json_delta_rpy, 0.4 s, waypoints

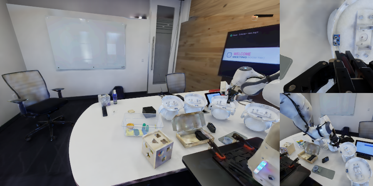R 496 -412 253, 30 -30 -91, 61 -67 42, 14. Camera -150 634 655, 89 -29 -35, -29 -96 3

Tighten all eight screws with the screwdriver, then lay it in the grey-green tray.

{"arm": {"position": {"x": -3.1, "y": 3.8, "z": 11.7}, "rotation": {"roll": -1.5, "pitch": 2.9, "yaw": 4.9}, "grip": 0.00}}
